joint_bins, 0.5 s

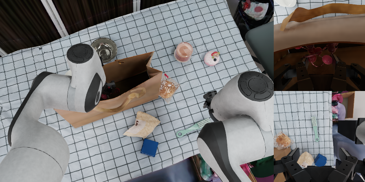R joints 0 -41 -1 -155 -1 111 45, 318 -256 301, -4 -1 -100, -100 1 4, 85. L joints 15 15 -34 -120 9 127 -67, 528 80 177, -9 1 -100, -2 -100 0, 49. Camera 252 10 1096, 27 -7 -96, -27 -96 0

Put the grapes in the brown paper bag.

128 128 128 128 128 128 128 255 127 130 129 129 129 127 128 254
